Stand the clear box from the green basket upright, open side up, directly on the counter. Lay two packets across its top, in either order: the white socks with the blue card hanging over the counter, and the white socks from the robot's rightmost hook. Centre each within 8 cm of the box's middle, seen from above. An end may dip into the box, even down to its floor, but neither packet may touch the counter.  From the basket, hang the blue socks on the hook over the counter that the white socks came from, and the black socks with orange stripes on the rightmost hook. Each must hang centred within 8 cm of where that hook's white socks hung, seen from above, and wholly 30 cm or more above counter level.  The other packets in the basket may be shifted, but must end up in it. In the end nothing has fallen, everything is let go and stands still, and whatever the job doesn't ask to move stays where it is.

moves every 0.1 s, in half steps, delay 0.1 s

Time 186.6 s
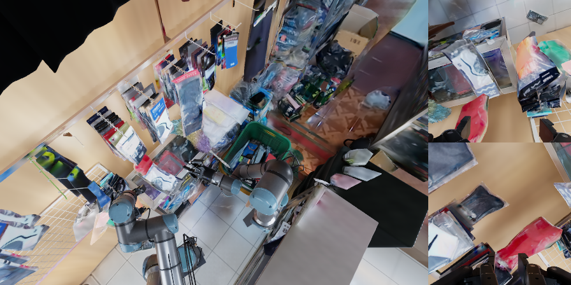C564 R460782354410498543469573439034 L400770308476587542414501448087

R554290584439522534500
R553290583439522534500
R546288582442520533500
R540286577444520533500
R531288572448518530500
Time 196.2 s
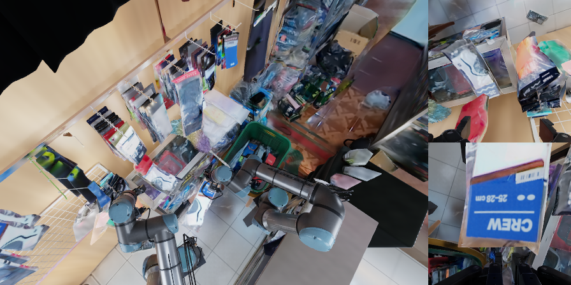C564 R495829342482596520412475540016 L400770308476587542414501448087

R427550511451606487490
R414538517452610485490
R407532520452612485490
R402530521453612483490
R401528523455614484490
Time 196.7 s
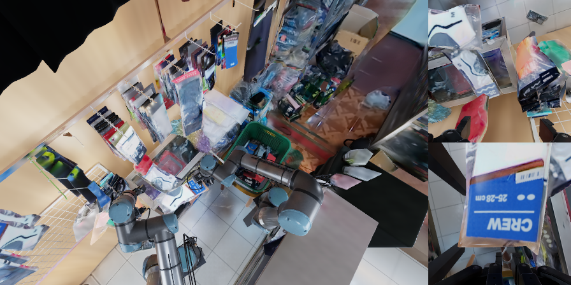C564 R485837344494600500446496584016 L400770308476587542414501448087

R402530524458610484490
R404534525460608485490
R413540529468596486490
R420548530476586486490
R426556535483578486490
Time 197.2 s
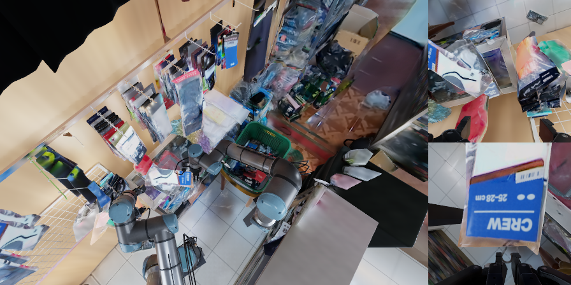C564 R470842348496598482500518598016 L400770308476587542414501448087

R428562539488574485490
R437564537493564486490
R446564534496556488490
R462560525497540491490
R476556515499526494490
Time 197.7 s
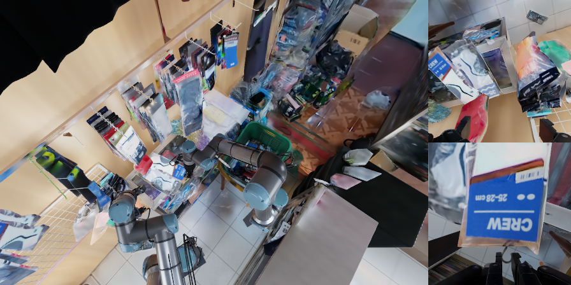C564 R461851353496597477536523590016 L400770308476587542414501448087

R486542507499514497490
R493528503498508499490
R497518501
R498510499
R498506499
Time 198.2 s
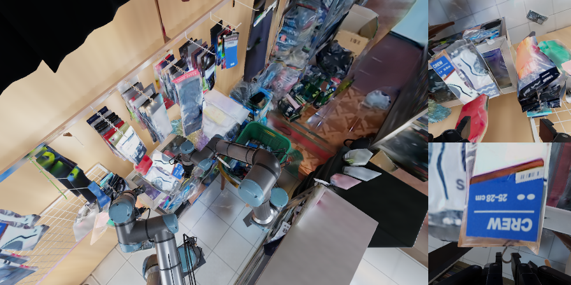C564 R458856355495597477544523587016 L400770308476587542414501448087

R501502498
hold
hold
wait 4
R500498500502498501516
R499498502502498501516
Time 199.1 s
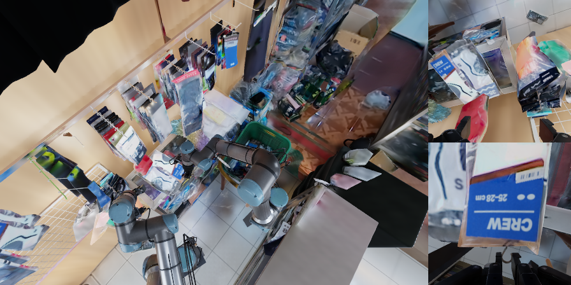C564 R458857355495597477545523586016 L400770308476587542414501448087

R499498502502498501516
R499498502500500500516
R499498502500500500515
hold
R506476499
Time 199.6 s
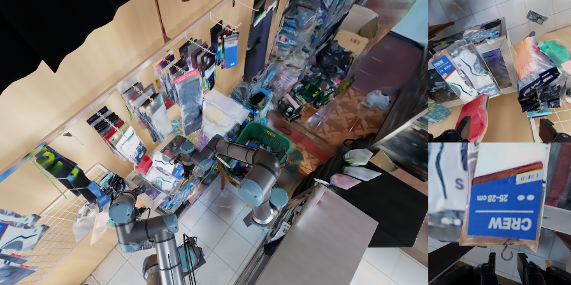C564 R458857355495597477544523587032 L400770308476587542414501448087

R513452499
R519434501
R523422501
R519438501
R514456500
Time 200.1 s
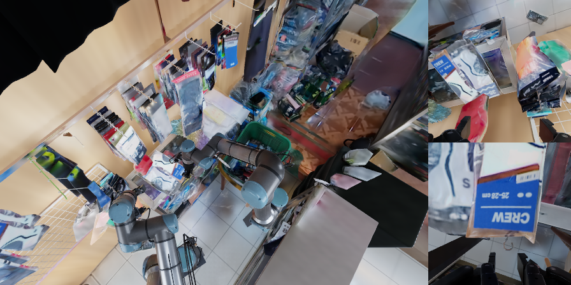C564 R460850355495597477544523587032 L400770308476587542414501448087

R507476500
R504488501
R502494501
hold
hold
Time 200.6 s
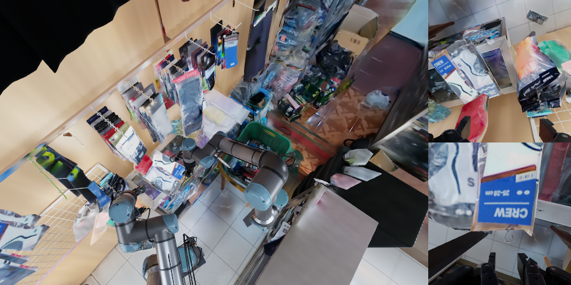C564 R461846355495597477544523587032 L400770308476587542414501448087

hold
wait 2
R527488513507488500500
R554472527512476501500
R601450551522454503500
R641432570529438503500
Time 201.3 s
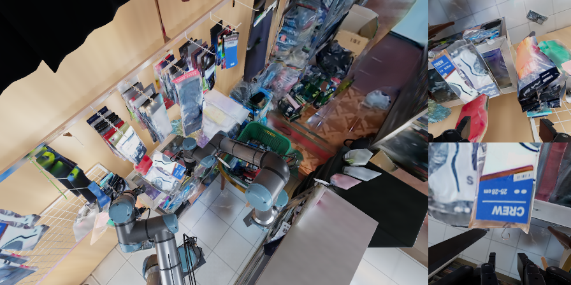C564 R464844356496598479541521589032 L400770308476587542414501448087

R668424586532428502500
R687424599534424503500
R694436609529426503500
R696448617527428503500
R696468624521434502500
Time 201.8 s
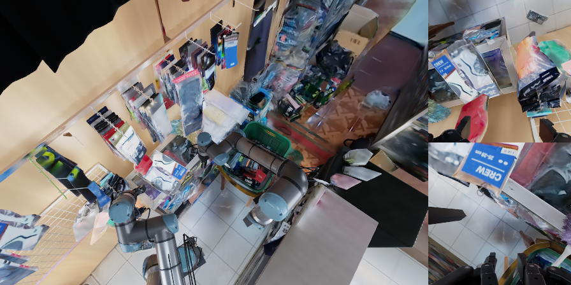C564 R488833370498600494506506600032 L400770308476587542414501448087

R696484631516438501500
R693504639512444501500
R692518645507450500500
R691528650506452499500
R692534652503454499500
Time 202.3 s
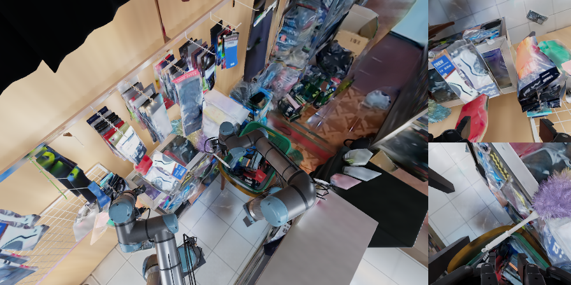C564 R517831390498600502475498597032 L400770308476587542414501448087

R690540654503456499500
R689544653501456498500
R681554650501458498500
R676562647501460498500
R664576643501462498500
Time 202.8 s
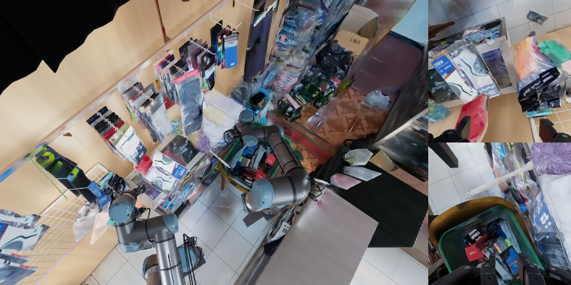C564 R547837416498600502452497587032 L400770308476587542414501448087

R657590639501462498500
R644608633502464497500
R635622629502466497500
R622642623503470495500
R611656618503472495500
